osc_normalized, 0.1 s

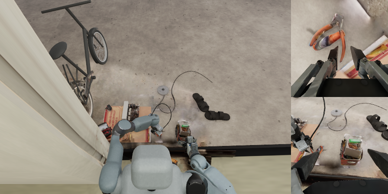R 383 -282 283, 82 9 -57, 12 -99 1, 101. L 511 -57 36, 0 -8 -100, -68 73 -6, 27. Camera -102 11 1548, 57 2 -82, 0 -100 -2

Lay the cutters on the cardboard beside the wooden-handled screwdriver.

[0.000, 0.000, 0.000, 0.000, 0.000, 0.000, -1.00, 0.000, -0.001, -0.018, 0.000, 0.000, 0.000, 0.45]
